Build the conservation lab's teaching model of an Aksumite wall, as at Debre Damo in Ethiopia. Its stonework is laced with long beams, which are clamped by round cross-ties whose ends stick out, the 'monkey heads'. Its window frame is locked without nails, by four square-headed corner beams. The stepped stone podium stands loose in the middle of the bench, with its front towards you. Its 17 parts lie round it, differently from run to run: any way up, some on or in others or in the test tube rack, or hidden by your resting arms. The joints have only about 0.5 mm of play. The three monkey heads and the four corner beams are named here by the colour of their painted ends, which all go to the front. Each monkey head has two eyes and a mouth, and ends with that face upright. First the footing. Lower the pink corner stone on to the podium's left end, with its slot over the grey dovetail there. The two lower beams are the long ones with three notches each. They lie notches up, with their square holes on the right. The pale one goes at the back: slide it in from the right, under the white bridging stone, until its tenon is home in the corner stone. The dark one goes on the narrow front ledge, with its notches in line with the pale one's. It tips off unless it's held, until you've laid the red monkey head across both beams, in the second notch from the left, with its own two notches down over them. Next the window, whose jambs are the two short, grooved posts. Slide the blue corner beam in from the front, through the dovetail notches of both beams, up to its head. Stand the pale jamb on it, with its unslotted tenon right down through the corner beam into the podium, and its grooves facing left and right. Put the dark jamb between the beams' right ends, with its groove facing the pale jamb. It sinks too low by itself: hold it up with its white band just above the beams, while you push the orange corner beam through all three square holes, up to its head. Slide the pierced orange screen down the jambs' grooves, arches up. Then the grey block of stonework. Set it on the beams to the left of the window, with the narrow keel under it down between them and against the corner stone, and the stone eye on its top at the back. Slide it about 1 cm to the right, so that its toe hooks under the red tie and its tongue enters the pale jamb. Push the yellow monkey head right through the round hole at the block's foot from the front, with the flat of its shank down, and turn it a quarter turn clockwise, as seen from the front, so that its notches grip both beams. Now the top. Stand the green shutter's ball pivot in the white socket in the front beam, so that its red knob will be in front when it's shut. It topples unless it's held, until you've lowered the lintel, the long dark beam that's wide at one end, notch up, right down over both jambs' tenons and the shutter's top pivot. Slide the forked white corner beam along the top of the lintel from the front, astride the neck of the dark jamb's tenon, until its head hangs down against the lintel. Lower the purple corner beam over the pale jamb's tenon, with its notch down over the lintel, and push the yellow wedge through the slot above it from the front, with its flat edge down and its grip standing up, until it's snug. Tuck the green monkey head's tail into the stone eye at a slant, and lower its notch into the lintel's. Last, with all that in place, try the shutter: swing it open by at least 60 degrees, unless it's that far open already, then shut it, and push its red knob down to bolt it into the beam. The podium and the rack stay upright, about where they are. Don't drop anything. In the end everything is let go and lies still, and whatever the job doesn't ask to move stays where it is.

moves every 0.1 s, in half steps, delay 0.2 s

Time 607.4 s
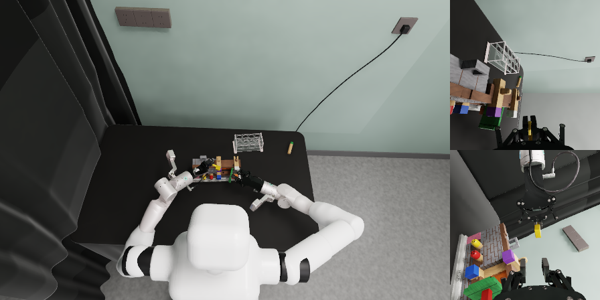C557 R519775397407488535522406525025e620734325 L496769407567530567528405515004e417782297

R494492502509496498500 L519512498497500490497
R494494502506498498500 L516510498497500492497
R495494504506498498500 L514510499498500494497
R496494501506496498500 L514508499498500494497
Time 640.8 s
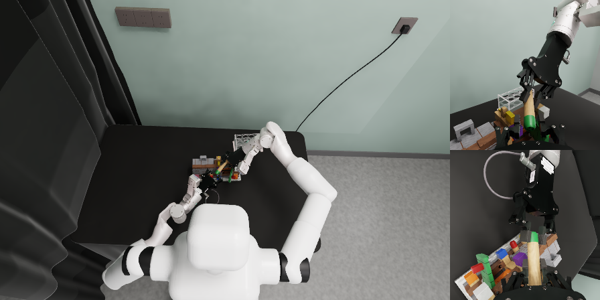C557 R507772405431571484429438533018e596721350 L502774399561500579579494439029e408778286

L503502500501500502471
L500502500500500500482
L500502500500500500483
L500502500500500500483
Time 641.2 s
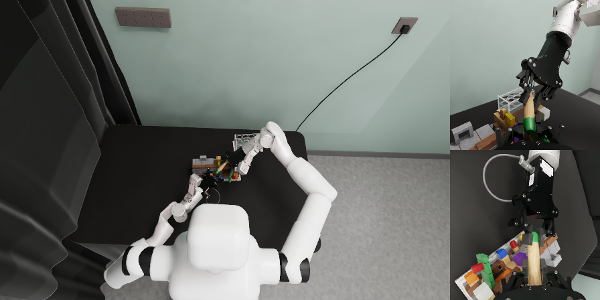C557 R507772405431571484429438533018e596721350 L503774400561500579579495439018e409779287

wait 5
R500500500500500500514
R500500500500500500512
R500500500500500500510
hold
hold
hold
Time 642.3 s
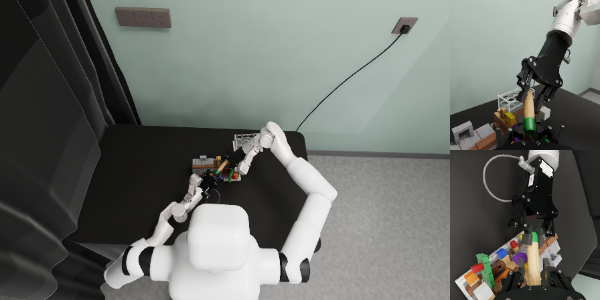C557 R507772405431571484429438533029e596721350 L502775400561500579579495439018e409779287

hold
R511488504
R522476505
R531468511
R533468512e508462497
R520480510e503468498
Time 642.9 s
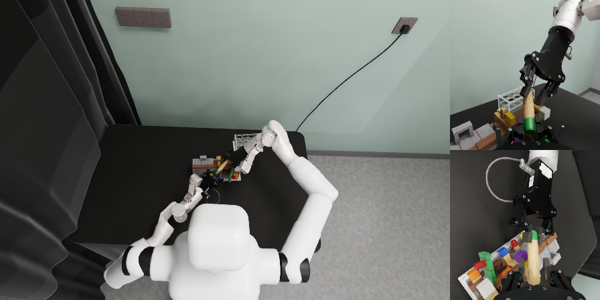C557 R511769405431571483428439533029e597719350 L502775400561500579579495439018e409779287

R512496506
hold
hold
hold
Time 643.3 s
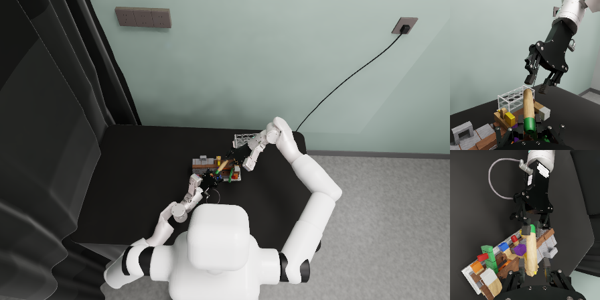C557 R513766406431571484429438533029e599716349 L503774400561500579579495439018e409779287

hold
R513508500494514505500 L481496508489490496490
R524514499487528510500 L461494515480482490490
R536522494484532512500 L456492515477478487490
R534522491486532514500 L457494513476476489490
R532522492484532512500 L465498510474476487490
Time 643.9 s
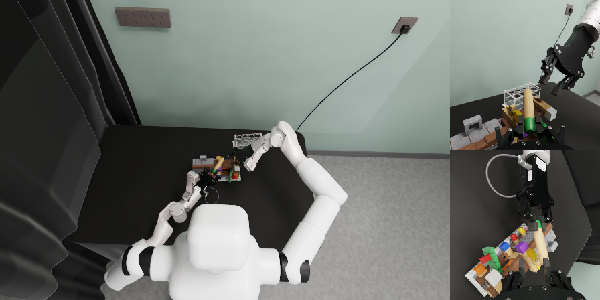C557 R516767407426566489437437545029e603717345 L498774402554505584584486447018e411780285

R532522492484532512500e545510457 L471498508477478487490
R531520494486532514500 L477504503477478487490
R535522493484532512500 L480506503476476489490
R532520492484532512500 L486508501476476489490
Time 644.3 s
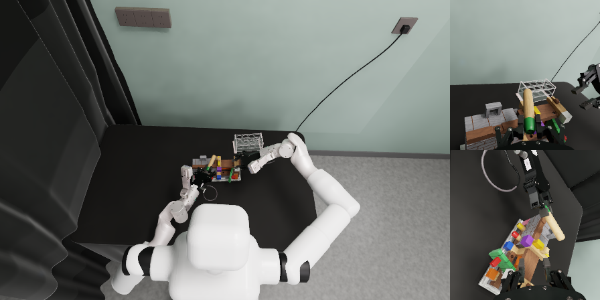C557 R523771406418557503460437567029e615720335 L489774404538519591590470469018e419783282

R532520492484532512500 L486508501477478487490
R531522491486532514500 L488514501477478487490
R532522492486532514500 L490520503476476489490
R531522491484532512500 L494524502476476489490
